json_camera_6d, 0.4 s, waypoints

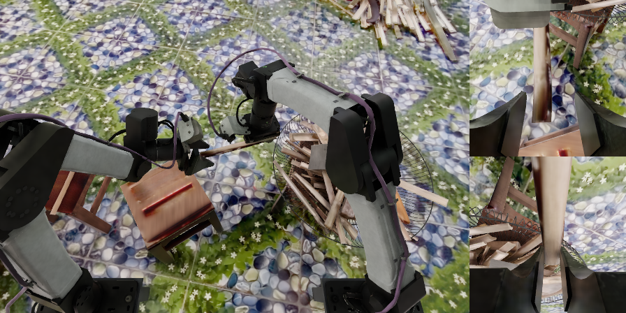R 98 -57 728, -5 48 87, -31 -84 44, 18. L -76 -7 682, 90 -7 44, 28 85 -44, 56. Camera 986, 2 -47 -88
{"right": {"position": [0.098, -0.057, 0.728], "rotation": [-0.948, 0.253, -0.194, -0.315, -0.839, 0.445], "gripper": 0.018}, "left": {"position": [-0.076, -0.007, 0.682], "rotation": [0.345, -0.519, -0.782, 0.280, 0.852, -0.442], "gripper": 0.056}}

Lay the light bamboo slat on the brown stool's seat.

{"right": {"position": [0.098, -0.057, 0.728], "rotation": [-0.948, 0.253, -0.194, -0.315, -0.838, 0.445], "gripper": 0.000}, "left": {"position": [-0.076, -0.010, 0.697], "rotation": [0.359, -0.531, -0.768, 0.306, 0.844, -0.441], "gripper": 0.056}}
